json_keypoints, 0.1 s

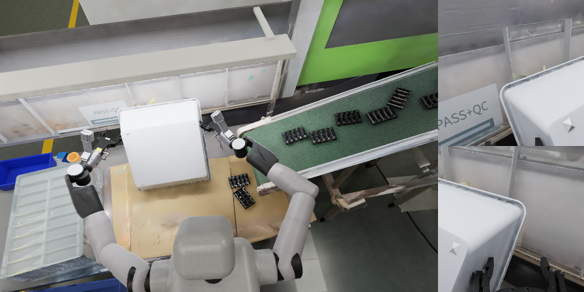R 703 -20 344, 84 51 -18, 53 -84 11, 68. L 657 441 343, 92 -33 -22, -36 -93 -11, 67. Camera -98 -19 1334, 54 -4 -84, -9 -100 -1
{"right": {"points": [602.7, -81.5, 366.4, 680.0, 16.5, 339.3, 726.9, -56.9, 349.2]}, "left": {"points": [546.4, 480.7, 369.8, 640.9, 400.8, 338.6, 672.2, 481.4, 348.2]}}

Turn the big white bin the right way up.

{"right": {"points": [604.5, -71.8, 381.7, 678.5, 30.2, 357.7, 729.0, -43.9, 369.3]}, "left": {"points": [551.6, 473.2, 383.5, 644.5, 389.2, 355.7, 678.8, 472.1, 366.6]}}
